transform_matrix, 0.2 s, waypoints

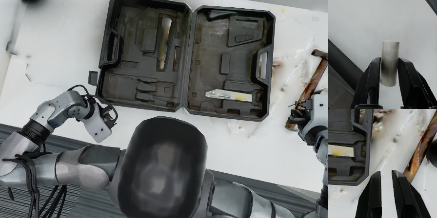R 245 -300 149, 54 13 -83, 22 -98 -1, 11. L 88 211 45, -11 -31 -94, -78 62 -12, 19. Camera 95 22 797, 10 3 -99, 27 -96 -1
right matrix: 0.811 0.218 0.543 0.245 0.177 -0.976 0.126 -0.300 0.557 -0.006 -0.830 0.149; gripper: 0.011
left matrix: -0.622 -0.776 -0.107 0.088 -0.720 0.621 -0.309 0.211 0.306 -0.116 -0.945 0.045; gripper: 0.019

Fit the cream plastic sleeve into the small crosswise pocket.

right matrix: 0.812 0.218 0.542 0.245 0.178 -0.976 0.127 -0.300 0.556 -0.006 -0.831 0.149; gripper: 0.010
left matrix: -0.581 -0.813 0.040 0.096 -0.755 0.519 -0.401 0.199 0.306 -0.263 -0.915 0.091; gripper: 0.000
